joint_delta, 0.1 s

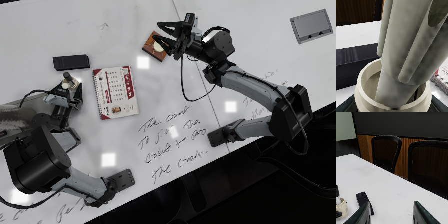R joints 17 98 53 48 -34 4, 439 -54 254, 63 77 4, 78 -63 -5, 43. L joints 15 130 35 83 50 7, 428 272 32, 81 -57 -13, -57 -82 3, 56. Camera 210 136 775, -2 -23 -97, -35 -91 22

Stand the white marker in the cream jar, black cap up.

R500500500500500500501 L499495498504499497516
